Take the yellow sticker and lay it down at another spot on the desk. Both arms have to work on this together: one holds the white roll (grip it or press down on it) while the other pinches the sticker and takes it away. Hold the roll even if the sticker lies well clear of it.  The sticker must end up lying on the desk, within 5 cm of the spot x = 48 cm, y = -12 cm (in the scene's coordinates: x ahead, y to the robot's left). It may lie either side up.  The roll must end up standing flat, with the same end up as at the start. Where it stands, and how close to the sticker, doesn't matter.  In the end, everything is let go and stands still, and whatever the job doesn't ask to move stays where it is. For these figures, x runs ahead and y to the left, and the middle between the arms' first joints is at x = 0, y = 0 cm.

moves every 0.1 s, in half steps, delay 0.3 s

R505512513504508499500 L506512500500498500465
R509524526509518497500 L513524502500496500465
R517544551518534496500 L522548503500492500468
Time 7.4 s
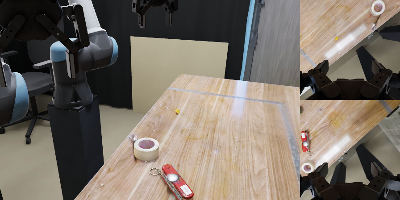C523 R462532341498600500412499453085 L507531459500600498414499449085

R525558566523544494500 L527562505501490502482
R528568575527548493500 L532572506503488501500
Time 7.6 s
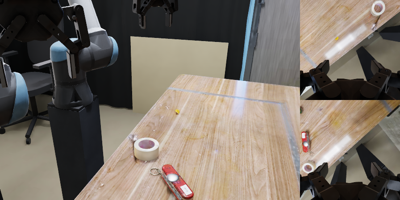C523 R463533342499600501410500456085 L508532459501600498415499448075

R528568575527548493500 L532572506503488501500
R528568575527548493500 L530574507503488501500
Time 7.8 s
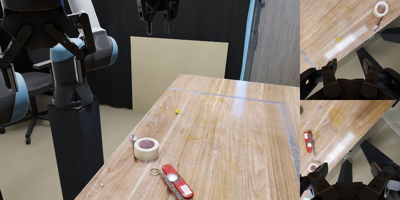C523 R464537347501600507406503466085 L510536459501600498416499446052

R528568575527550493500 L528576507501488502500
R527568573527550493500 L526574508501488502500
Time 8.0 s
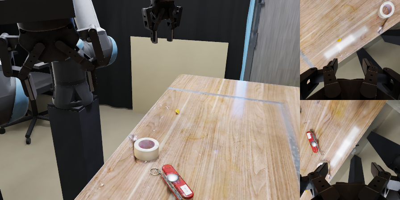C523 R467543353505599515402508482085 L513542459501600498418500443050

R529568573527548493500 L523574507501488502500
R531568572527548493500 L523576507503490501500
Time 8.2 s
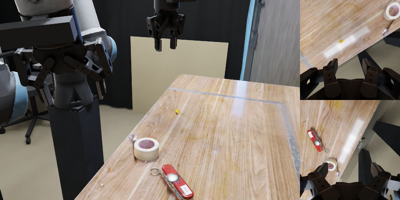C523 R470549360511597522401512498085 L516548460501600498420500440050

R531570572527548493500 L523578507503490501500
R530570570525550493500 L521576506503488501500
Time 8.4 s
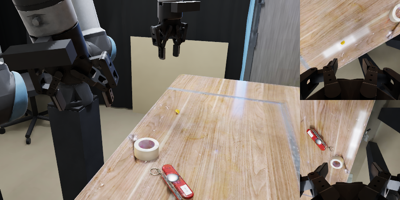C523 R474556368519594529403514519085 L519556460501600498423500436050

R532572569527548493500 L519576506501488502500
R533572567527548493500 L515578507501488502500
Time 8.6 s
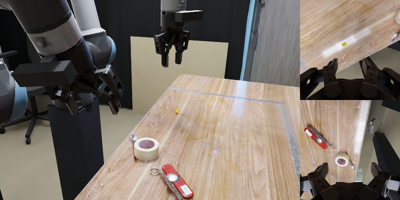C523 R476561372525591532406514531085 L521561460501600499424500435050

R535572566528548495500 L515580507501488502500
R537574564528548495500 L511580507503488501500
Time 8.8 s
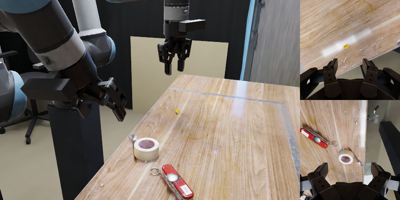C523 R479567378532588535412514546085 L523567461501600499427500432050

R538576561528548495500 L510578505503488501500
R536568549526542495500 L504570505503490501500
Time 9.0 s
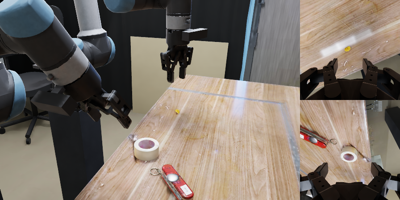C523 R483573384540584537421512560085 L525574461501600499429500430050

R531560542522538497500 L502564506501490502500
R522544528512522498500 L498548505
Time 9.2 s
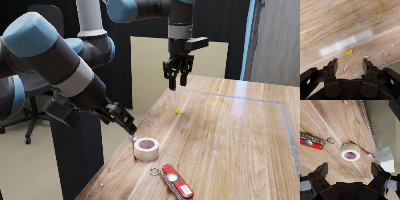C523 R487579389548580536432508573085 L527581461501600499432500427050

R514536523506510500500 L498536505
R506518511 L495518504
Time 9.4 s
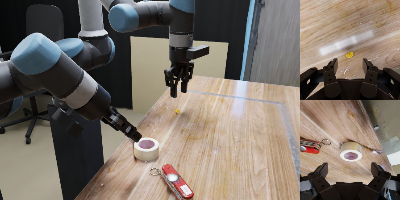C523 R491585394555576536442503582085 L527587461501600500434500425050

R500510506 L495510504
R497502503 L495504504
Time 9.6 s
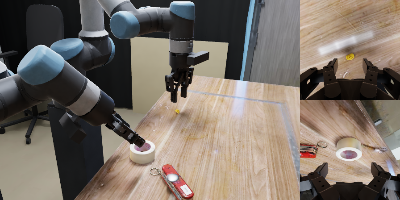C523 R493589396558574534448501585085 L528591461501600499435500424050

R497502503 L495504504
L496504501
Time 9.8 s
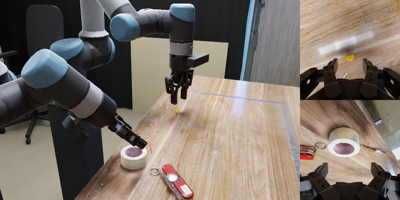C523 R494590397558574535448500586085 L528592461501600499435500424050

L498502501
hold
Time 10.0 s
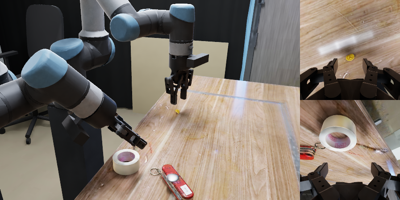C523 R494590397558574535448500586085 L527592461500600500435500424050

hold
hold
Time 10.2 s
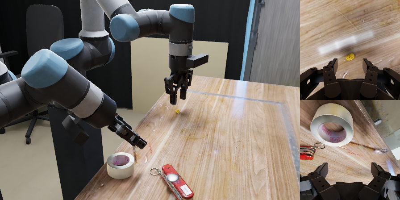C523 R494590397558574535448500585085 L527593462500600500436500423050

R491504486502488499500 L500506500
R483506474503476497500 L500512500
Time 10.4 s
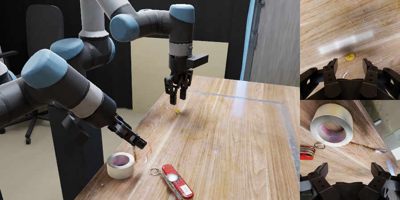C523 R494590397558574535448500585085 L527593462500600500436500423050

R472510455506458494500 L500518500
R467512446508450491500 L500520500
R464516438509444489500 L498522501
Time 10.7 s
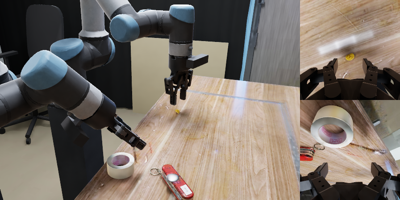C523 R493591396556574538445499583085 L527593462500600500436500423050

R467518440509446489500 L498522501
R481526462506464492500 L500522500
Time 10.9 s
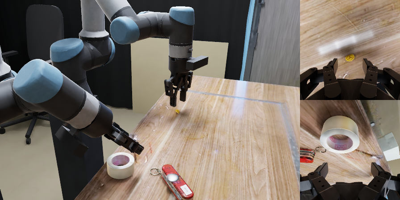C523 R490592392551572547434498575085 L527595462500600500436500423050

R497530484502482495500 L500522500
R508528504 L500520500
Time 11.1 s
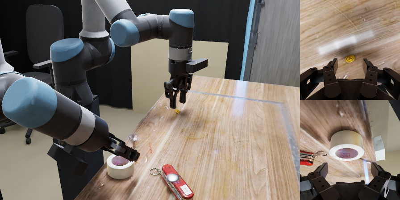C523 R486594387544569558421498562085 L527597462500600500436500423050

R509520508 L498518501
R509510508 L500514500
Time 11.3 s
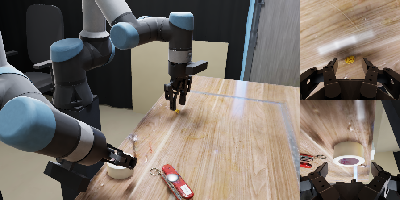C523 R484596384539567564415499553085 L527599462500600500436500423050

R506506506 L500512500
R503502503 L500508500
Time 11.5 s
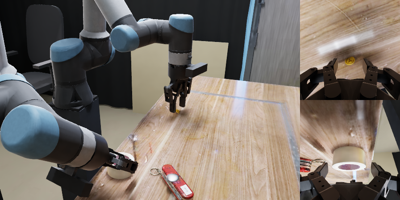C523 R485599384538567564414500552085 L527600462500600500436500423050

L500506500
R502500499500502500495
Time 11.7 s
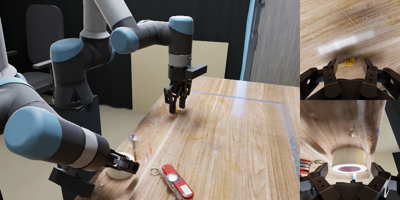C523 R485600385538567564414500552085 L527602462500600500436500423050

R502498499500502500495
R502498499500500500476 L500500500500500500480
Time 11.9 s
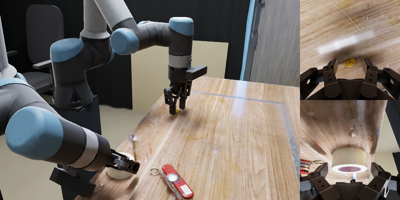C523 R485600385538567564414500552085 L527602462500600500436500423050

R500498500499500498480 L500500500500500500480
R499498498499500498460 L500498500500500500460
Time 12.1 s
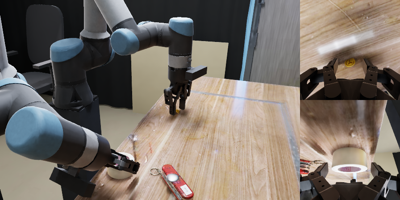C523 R485600385539567564415500552082 L527602462500600500436500423050

R499498498500500500460 L500498500500500500471
R501498497500500500460 L500498500500500500472
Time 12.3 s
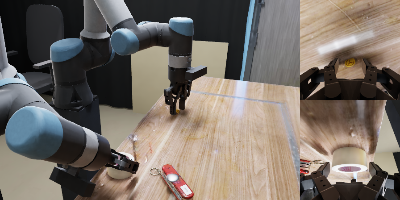C523 R486600385539567564415500552064 L527602462500600500436500423033

R502500499500500500460 L500498500500500500485
R502500499 L500498500500500500485
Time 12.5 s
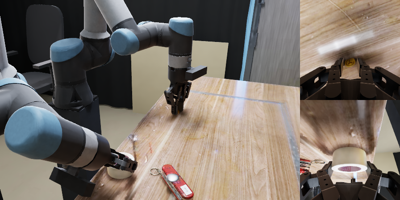C523 R485600385539567564415500552064 L527602462500600500436500423022

L500498500500500500485
hold
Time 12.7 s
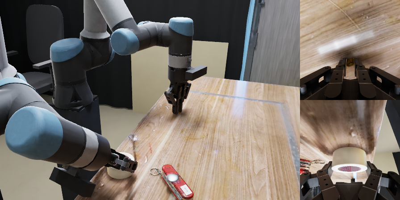C523 R486600385539567564415500552064 L527602462500600500436500423015

hold
L500478494
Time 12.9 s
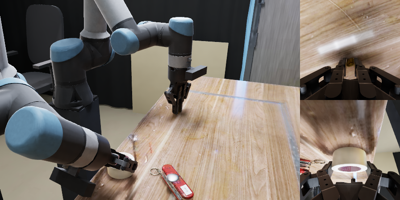C523 R486600385539567564415500552064 L527602462500600500436500423015

L500458487
L493440454500496500490
L486440422500490500490
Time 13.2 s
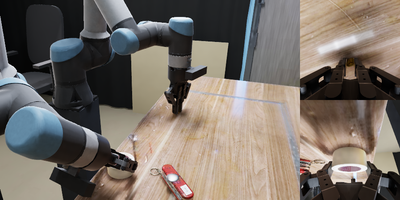C523 R486600385539567564415500552064 L527602462500600500436500423015

L477450383500482500490
L476462367502478499490
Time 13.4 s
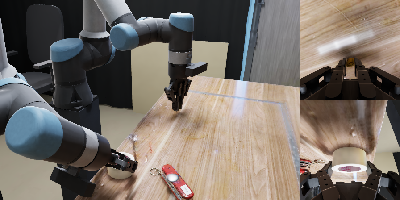C523 R486600385539567564415500552064 L526596459500600500436500423015

L473476353503474501490
L473482353503474501490
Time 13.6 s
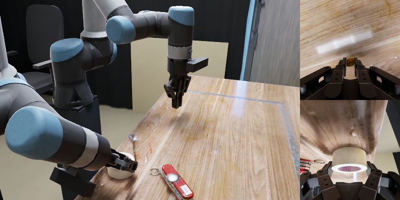C523 R486600385539567564415500552064 L525592452500600500439500421015

L470492352501474502490
L471494353501474502490
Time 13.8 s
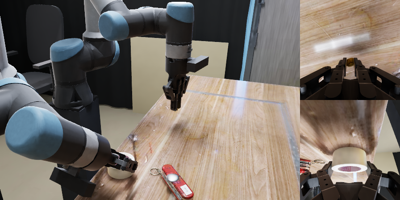C523 R486600385539567564415500552064 L523589440500600501445500417015

L471500353503474501490
L471502353503474501490
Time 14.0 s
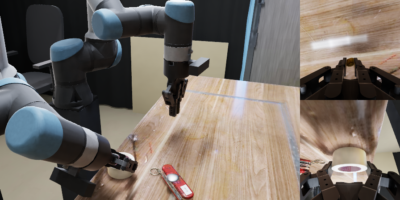C523 R486600385539567564415500552064 L520588427499600501452501412015

L469508352503476501490
L469510352501474502490
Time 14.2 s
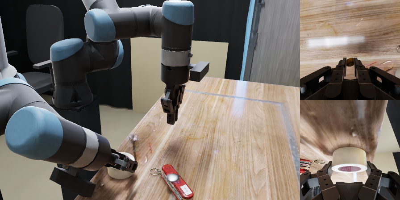C523 R486600385539567564415500552064 L518587413499600501460500408015

L469516354503474501490
L472522355503474501490
